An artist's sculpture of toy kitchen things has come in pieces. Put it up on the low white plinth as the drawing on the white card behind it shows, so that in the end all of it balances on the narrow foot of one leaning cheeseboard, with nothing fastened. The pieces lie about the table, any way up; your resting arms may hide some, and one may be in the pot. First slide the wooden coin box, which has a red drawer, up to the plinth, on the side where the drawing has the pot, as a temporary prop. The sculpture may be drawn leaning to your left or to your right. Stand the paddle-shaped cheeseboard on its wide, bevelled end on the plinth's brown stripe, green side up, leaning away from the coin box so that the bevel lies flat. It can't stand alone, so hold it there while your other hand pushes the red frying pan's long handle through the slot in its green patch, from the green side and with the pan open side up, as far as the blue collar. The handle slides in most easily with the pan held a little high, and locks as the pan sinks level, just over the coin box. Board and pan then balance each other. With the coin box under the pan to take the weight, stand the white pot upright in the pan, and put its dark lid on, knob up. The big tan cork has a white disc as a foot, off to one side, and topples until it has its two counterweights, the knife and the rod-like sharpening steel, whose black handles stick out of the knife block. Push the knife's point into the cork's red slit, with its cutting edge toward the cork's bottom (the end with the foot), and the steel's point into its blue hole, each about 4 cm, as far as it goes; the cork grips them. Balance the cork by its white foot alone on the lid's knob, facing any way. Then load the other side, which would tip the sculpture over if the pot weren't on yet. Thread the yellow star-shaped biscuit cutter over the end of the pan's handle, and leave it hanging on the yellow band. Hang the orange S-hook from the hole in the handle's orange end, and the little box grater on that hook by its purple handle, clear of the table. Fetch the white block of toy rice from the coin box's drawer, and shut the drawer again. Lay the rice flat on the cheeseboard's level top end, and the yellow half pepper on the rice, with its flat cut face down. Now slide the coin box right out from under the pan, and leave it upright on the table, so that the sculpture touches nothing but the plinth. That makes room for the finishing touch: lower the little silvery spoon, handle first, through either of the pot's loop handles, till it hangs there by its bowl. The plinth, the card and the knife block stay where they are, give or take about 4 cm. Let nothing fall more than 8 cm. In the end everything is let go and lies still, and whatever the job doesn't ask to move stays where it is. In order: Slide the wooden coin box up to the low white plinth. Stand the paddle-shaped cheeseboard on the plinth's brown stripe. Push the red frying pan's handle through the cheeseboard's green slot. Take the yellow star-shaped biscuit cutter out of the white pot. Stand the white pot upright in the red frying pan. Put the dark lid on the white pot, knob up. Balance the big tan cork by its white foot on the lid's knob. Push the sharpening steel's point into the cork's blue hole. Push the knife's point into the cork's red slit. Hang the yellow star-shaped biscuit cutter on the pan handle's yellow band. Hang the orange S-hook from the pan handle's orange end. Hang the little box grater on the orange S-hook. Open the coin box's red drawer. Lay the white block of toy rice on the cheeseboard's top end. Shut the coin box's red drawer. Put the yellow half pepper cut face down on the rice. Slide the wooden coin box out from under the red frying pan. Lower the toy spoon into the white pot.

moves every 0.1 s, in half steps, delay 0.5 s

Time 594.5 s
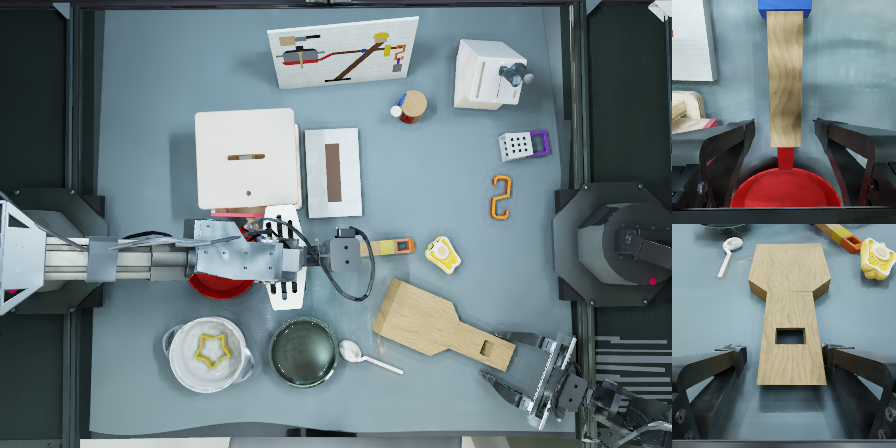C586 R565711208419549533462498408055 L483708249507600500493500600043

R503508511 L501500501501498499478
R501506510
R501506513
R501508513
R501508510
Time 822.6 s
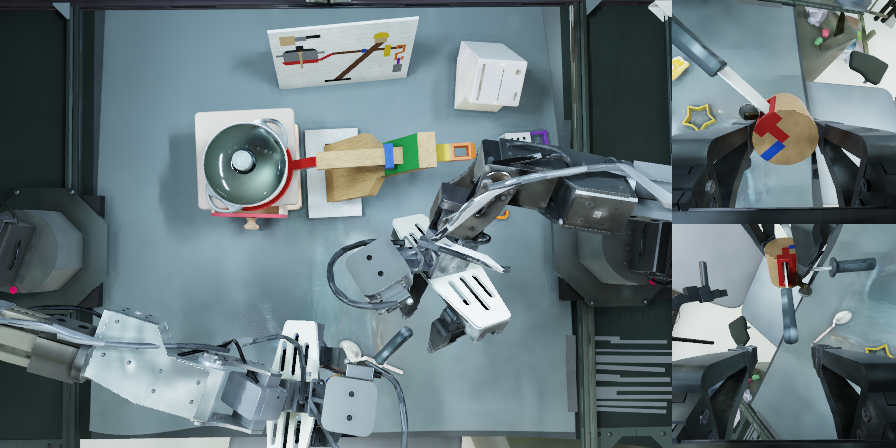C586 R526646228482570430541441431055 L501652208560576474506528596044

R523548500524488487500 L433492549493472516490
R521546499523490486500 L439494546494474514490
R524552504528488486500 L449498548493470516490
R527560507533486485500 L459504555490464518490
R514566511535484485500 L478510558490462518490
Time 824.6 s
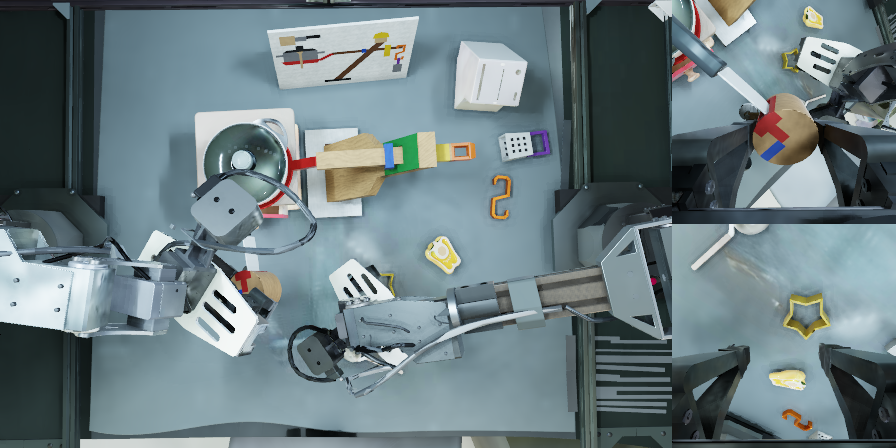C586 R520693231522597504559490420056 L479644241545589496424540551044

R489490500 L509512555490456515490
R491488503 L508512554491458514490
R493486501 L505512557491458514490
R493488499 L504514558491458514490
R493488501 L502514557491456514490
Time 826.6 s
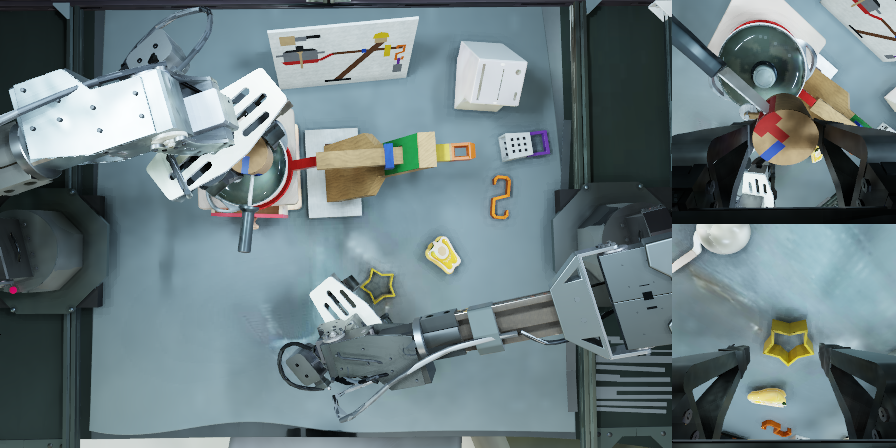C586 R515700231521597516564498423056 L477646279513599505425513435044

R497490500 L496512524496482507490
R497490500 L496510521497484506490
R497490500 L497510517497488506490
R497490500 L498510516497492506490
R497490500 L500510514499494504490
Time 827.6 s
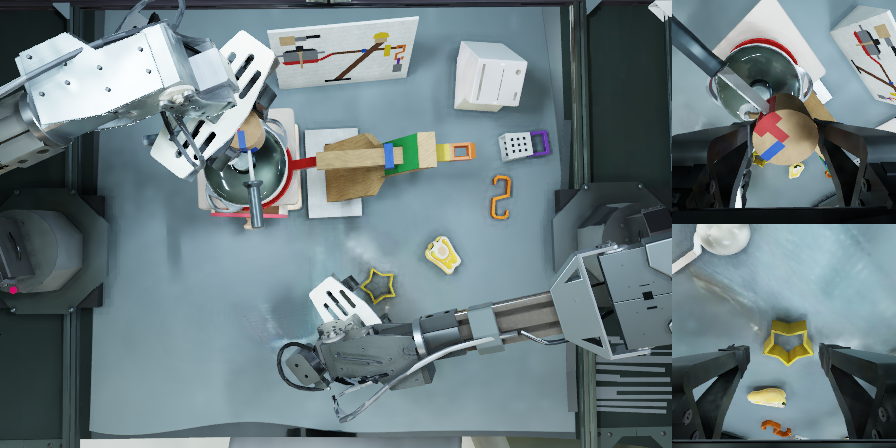C586 R515700231521597516564498423056 L475647286507600504440507420044

R497490500 L501510507
R497490500 L501510507
R497490500 L501510507
R497490500 L500510508
R496490499 L501510507
R496490499 L499508507
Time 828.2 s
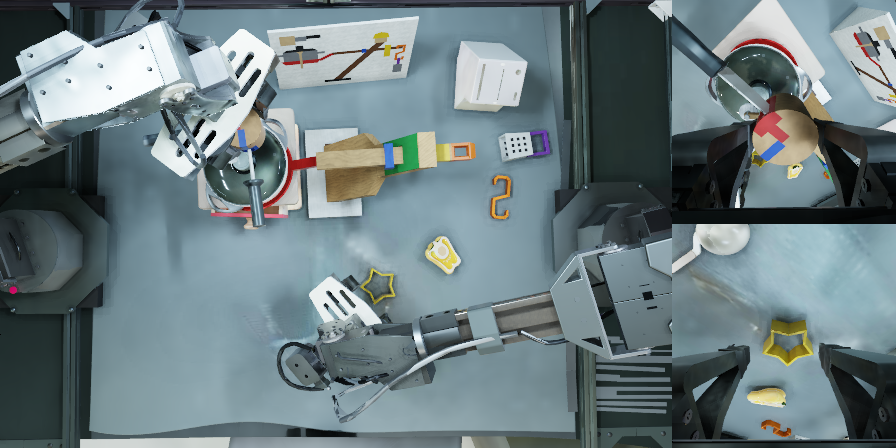C586 R515700231521597516564499423056 L475647286507600504441507420044

R497492500 L499508507
R499492499 L500506508
R499494499 L499508507
R499492499 L499506507
R499494499 L499506507
R499492499 L499506507
R497494500 L500506506
R497492500 L499506507
R499494501 L500504506
R497494500 L500504506
R499494499 L501504504
R497494500 L500504503
R497494500 L500504506
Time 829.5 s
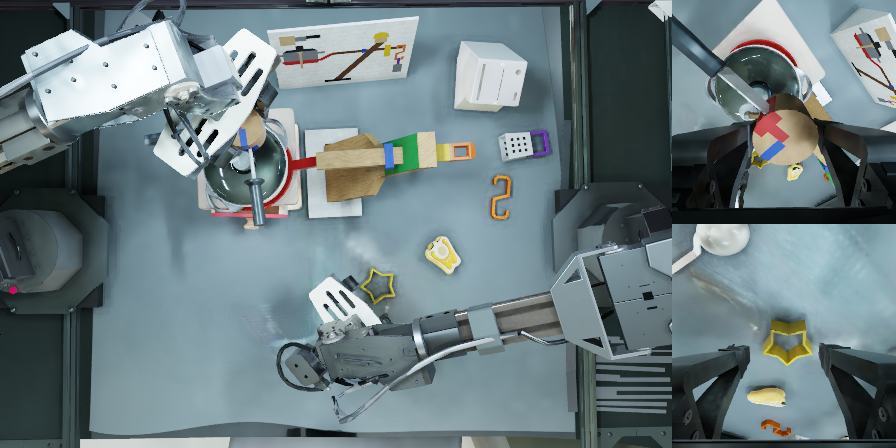C586 R515700231521597516564499423056 L475647287506600504441507420044

R497494500 L499504504
R499494499 L499504504
R499494501 L500504503
R497494500 L499504504
R499494501 L500504506
R500494500 L500504503
R500494500 L496508501
R497494500 L493512501
R497494500 L493522501
R499494499 L493526501499498501490
R497494500 L494528500
R499494499 L494526500497498500490
R499494499 L494518500
R499494501 L494518500
R500494500 L494516500
R499494499 L494518500
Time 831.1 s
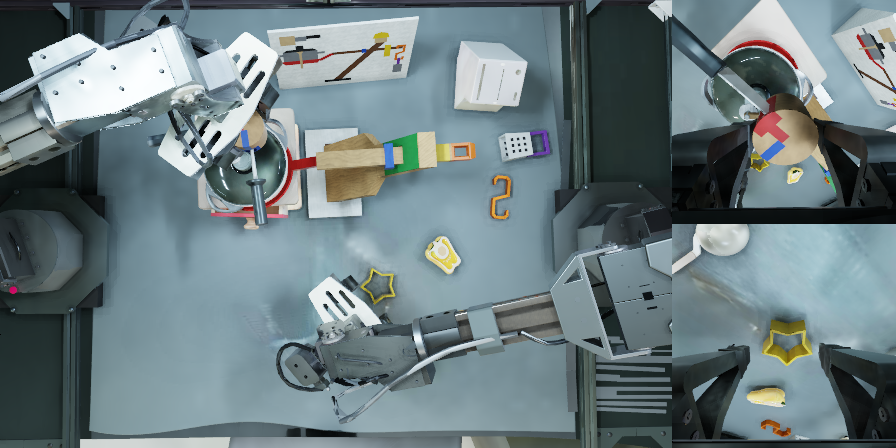C586 R515700231521597516564499423056 L475652287506600503441506419044

R500496500 L493516499
R500496500 L493512499
R500496500 L497506500
R500496500 L500506500
R500496500
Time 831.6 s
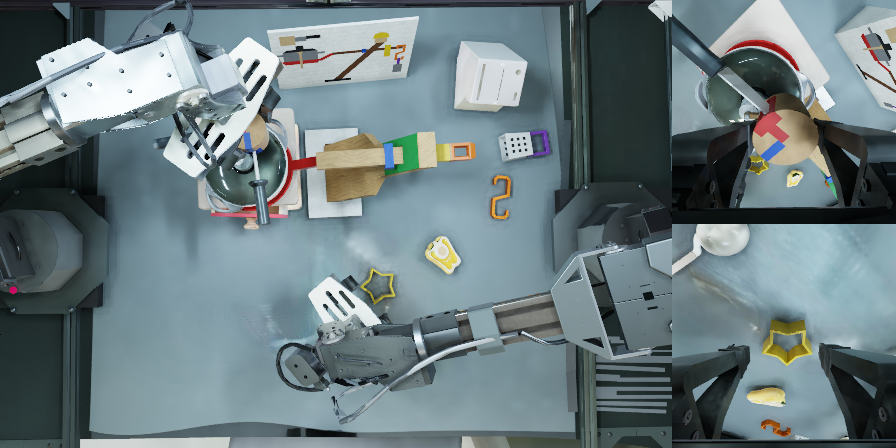C586 R515699231520597516564499423056 L475655287507600503441506419044

R500496500
R499496501 L500504500
R500496500 L500504503
R500496500
hold
hold
L500504500
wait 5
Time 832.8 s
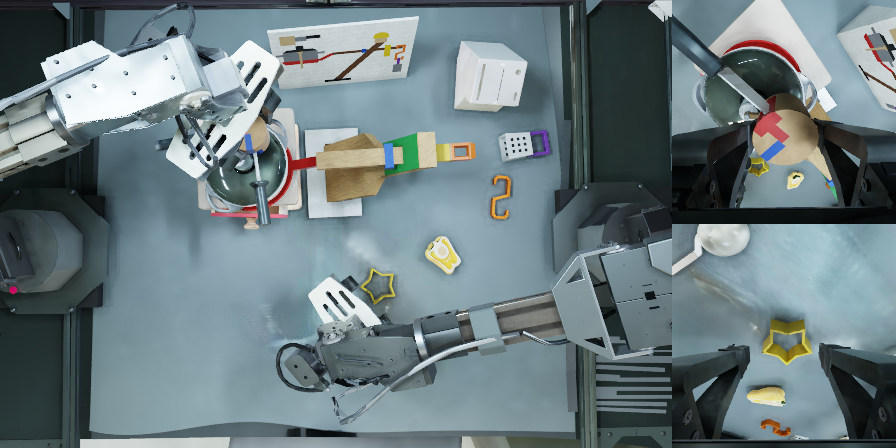C586 R515699231520597516564499423056 L475656287506600503442506419044

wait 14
L496504499
L493504499497502500490
L493508499
L493510499
L494512497
L496508496
L497506497
L501506499
L500506500
L499504499
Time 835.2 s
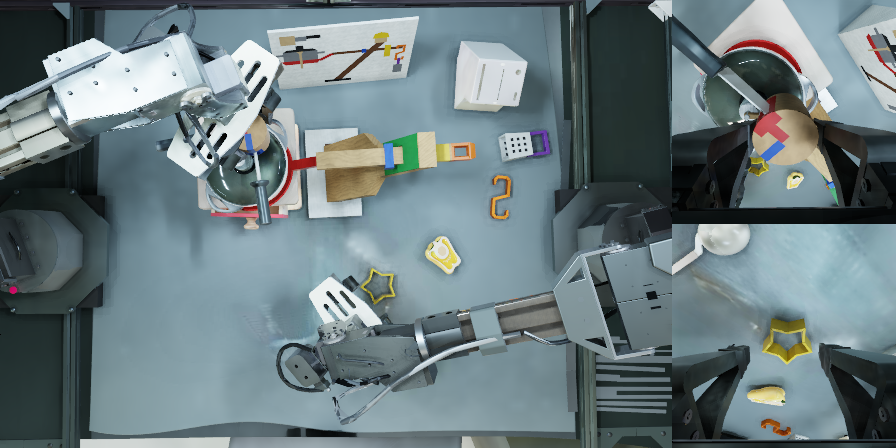C586 R515699231520597516564499423056 L475657287507600501442505419044

hold
hold
hold
L499504499
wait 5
L499502499500500500518
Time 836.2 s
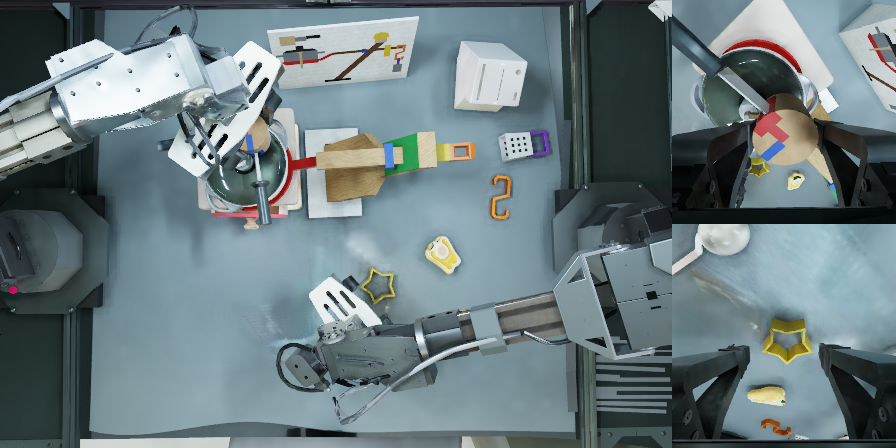C586 R515699231520597516564499423056 L475658287507600501441505419044

L500502500500500500518
L499502499500500500515
hold
hold
hold
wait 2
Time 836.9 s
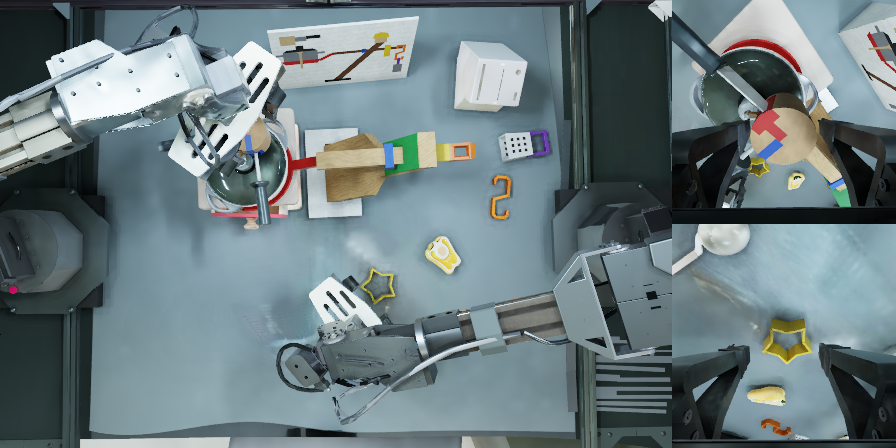C586 R515699231520597516564499423056 L476658287507600501441505419060

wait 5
R503510506 L499488499
R507520510501502499500 L496478499500498497500
R508530511 L497466500
R508536511 L501460501
R510542513 L503452503
R510546513 L501450504500500500500
R510548516 L501438504
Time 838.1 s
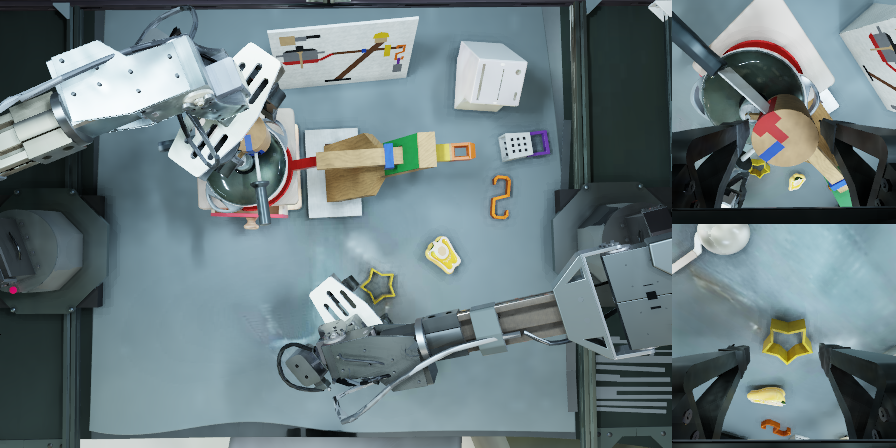C586 R516700231520597516564499423056 L475657287506600501441504419060

R511552517 L501432501501502499500
R510546516 L499446490504512499500
R508540514 L495460477506524497500
R504526507 L495474466509534494500
R499514501500502497500 L496478459511540492500
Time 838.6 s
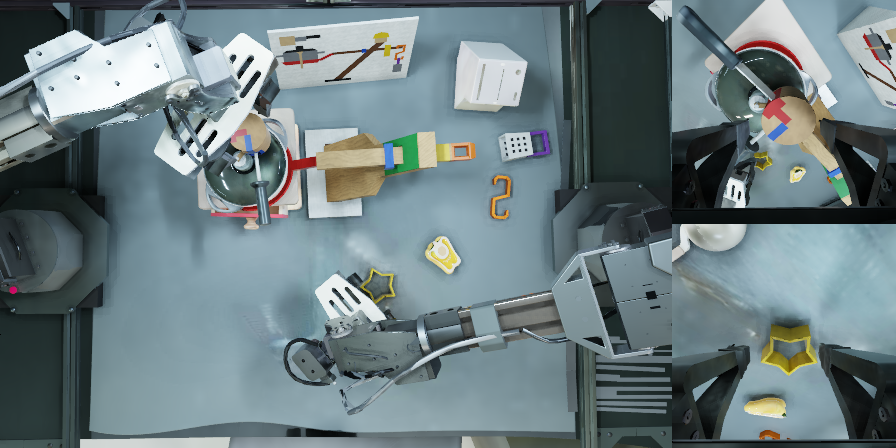C586 R517706232519597516565500424056 L474648286506600501441504419060

R499512501 L493488459511542492500
R497510503 L492494460513542493500
R499510504 L490496462511542494500
R497510503 L490498462511542494500
R497506503 L489498463511542494500
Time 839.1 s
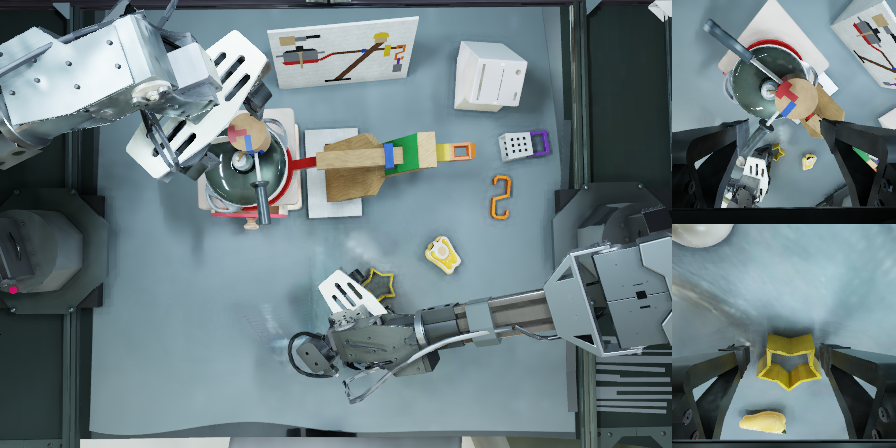C586 R518711233519597516564500423056 L472640282509600503428509431060

R497504503 L489500463511544494500
R497504503 L488500465513544496500
R497504503 L488502465514542494500
R497504503 L486502466514542494500
L488504467514542494500
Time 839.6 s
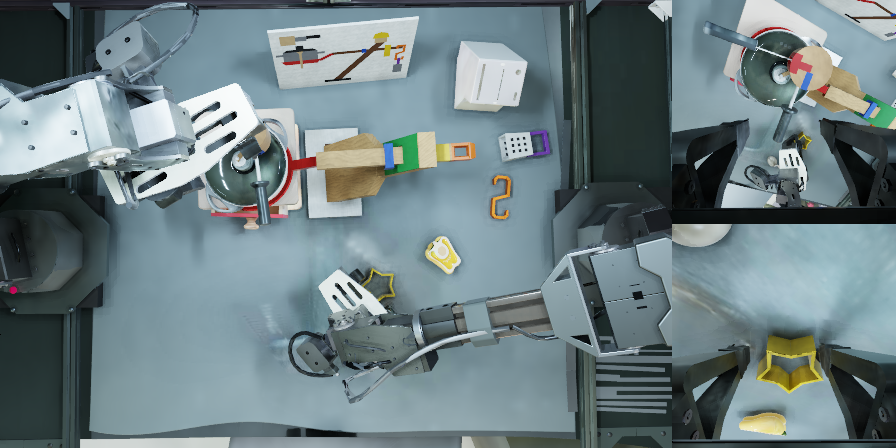C586 R518711233520597516564500424056 L470638273516598507410518460060

L488504470513542496500
L488506470514542497500
L488506470516544496500
L488506470514544494500
L489506472514542494500
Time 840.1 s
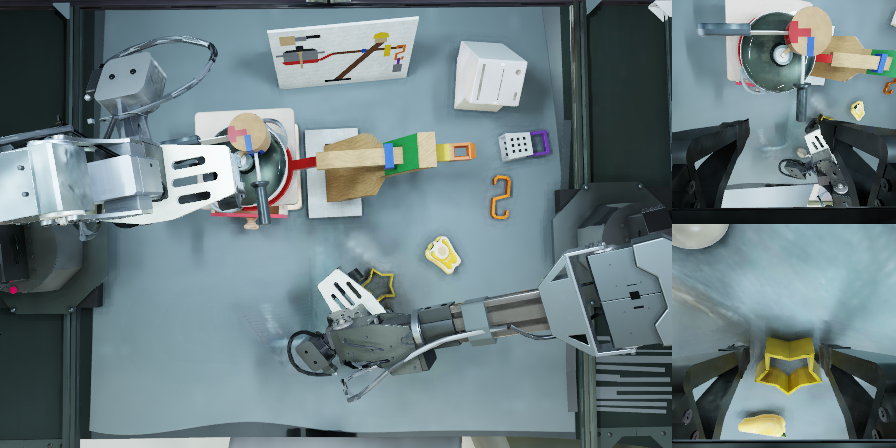C586 R518712233520597516564499423056 L466638265524597510403525496060

L487508473516542496500
L487510473516542496500
L486510474516542496500
L487510476517542494500
L487510476517542494500
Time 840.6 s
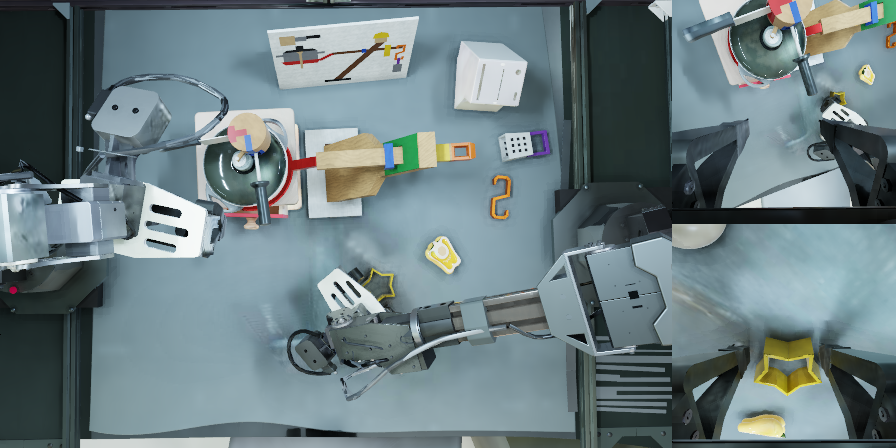C586 R518712234520597516564499423056 L462638259531595510408527527060

L487512476517542494500
L487512479517542494500
L487512479517542494500
L487514479518540496500
L489514477518540496500
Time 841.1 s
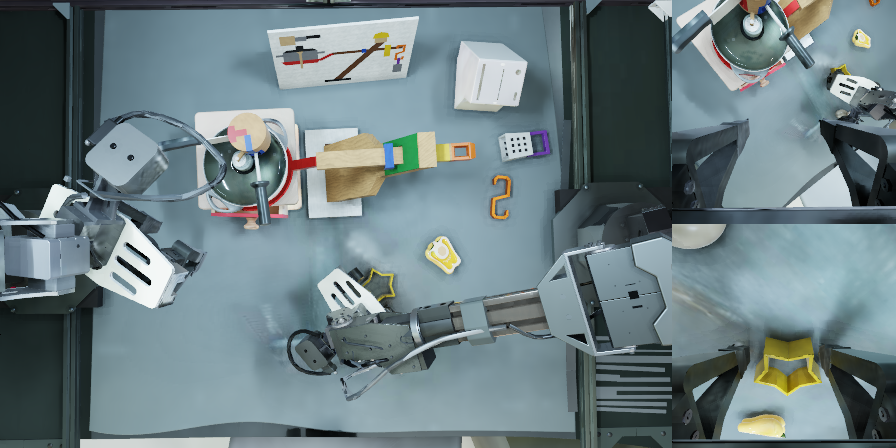C586 R518712234520597516564499423056 L457639253539591510425526561060

L490516479517542494500
L489516480518542493500
L489516480518540493500
L490516479520540494500
L490518479520540494500
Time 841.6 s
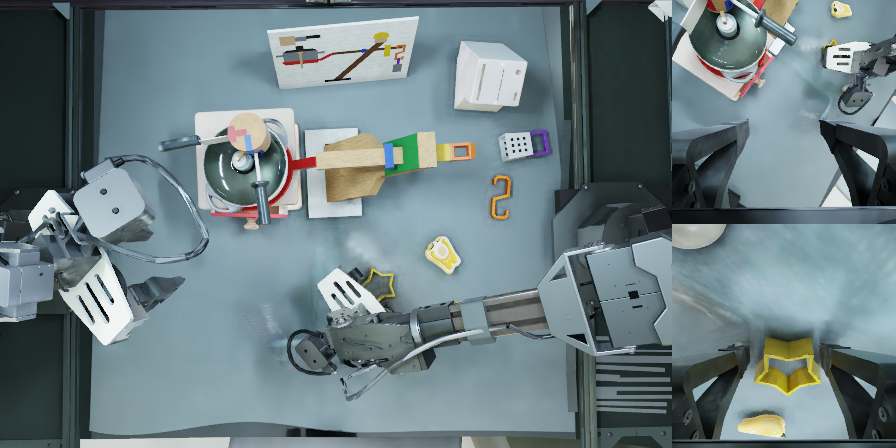C586 R518712234520597516564499423056 L452640248546588507449520584060

L490518482520538494500
L493516484517536494500
L496516487514528497500
L500512489511522497500
L502512487511520497500
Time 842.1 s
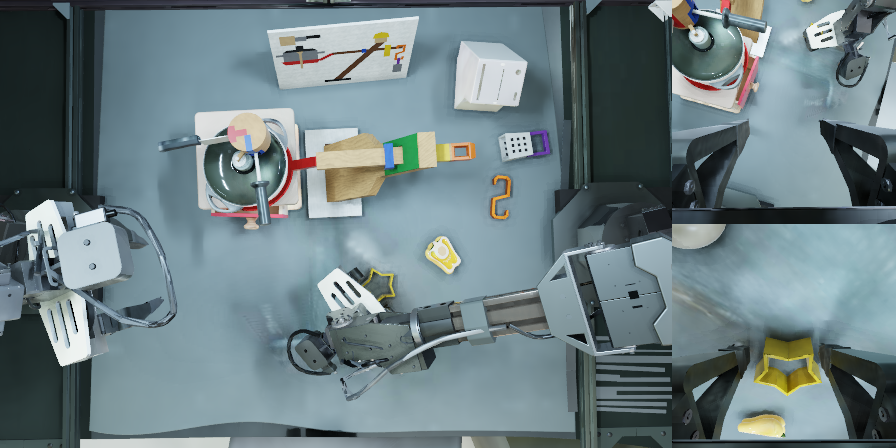C586 R518712234520597516564499423056 L448642245553585504476511596060

L503506492507512499500
L507498496503506497500
L510496499
L511498497
L510502499
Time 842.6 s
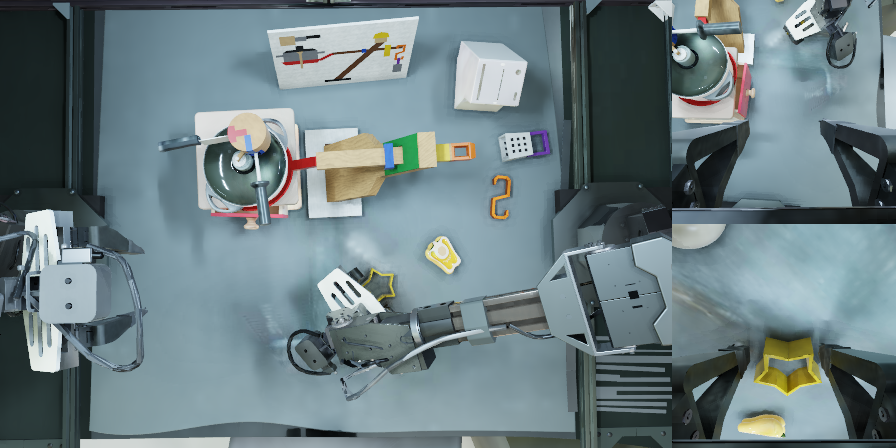C586 R518712234520597516564499423056 L446644242557582500497502600060

L510502499
L510502499
L510502499
L510502499
L510504499
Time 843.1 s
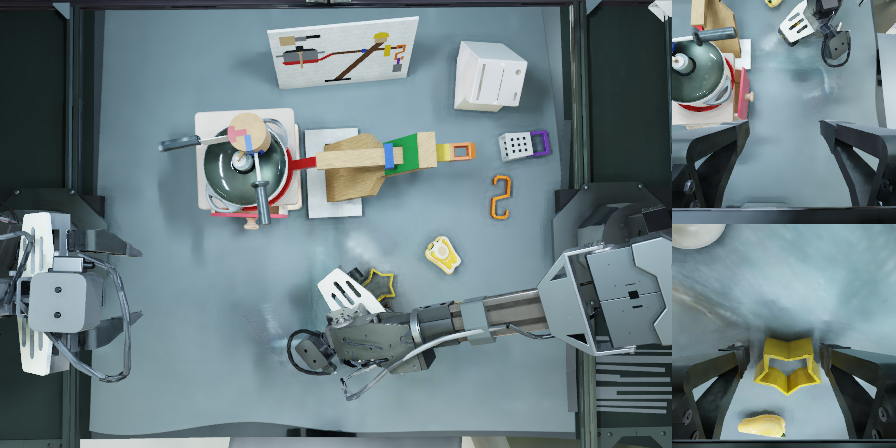C586 R518712234520597516564499423056 L445643242558581499500501600060

L510502499
L510502499
L510502499
L510502499
L510502499
L508500500
R500500500500498500460 L508500500
R500500500500498500460 L507498499
R500500500500500500460 L506500497
R500500500500500500462 L507498499
R500500500500500500463 L506498497
R499498499501500501463 L506498497
L506498497
L506498500
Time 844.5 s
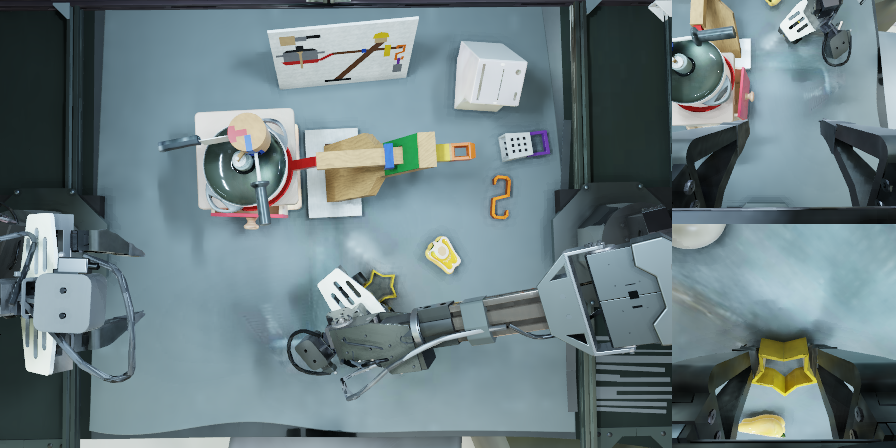C586 R518712234520597516564499423038 L446644242558581500500501600060

L507498499
L506496497
L504496499
L504494499
L503496500
L503496500
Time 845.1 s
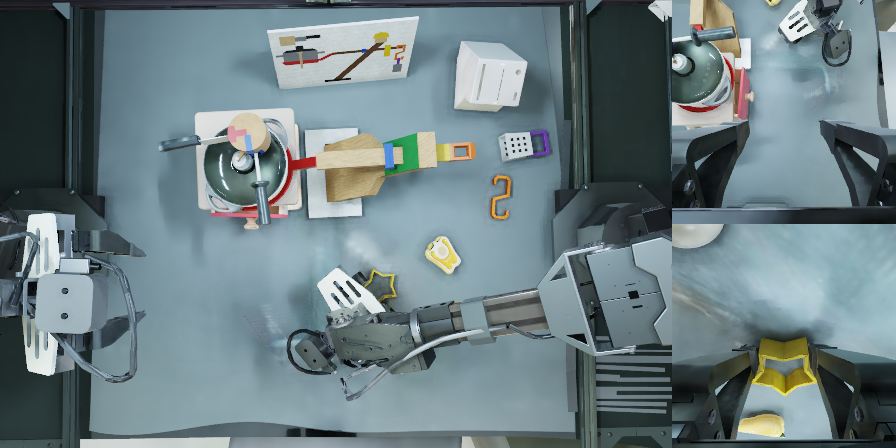C586 R518712234520597516564500423038 L446644242558582500500501600060

L504498499
L504496499
L504498499
L504496499
L503496500
R501492499 L504498499
R500484497 L503496500
R501464499 L503496500
R499444499499500501490 L503496500
R500428497490504501490 L503496500
R503420494484506501490 L503496500
R509416494473512501490 L503496500
R513414499466516500490
R518412499460518500490
R521410496459518501490
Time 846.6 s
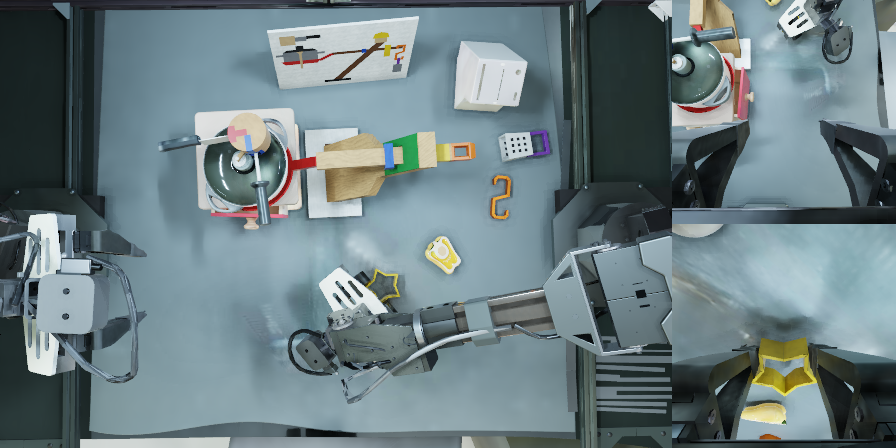C586 R519706233522596516563498422038 L446644242558582500500501600060

R524410493458516502490
R524408490458514502490
R526406489456512504490
R524404487456510507490
R527408504457510511490
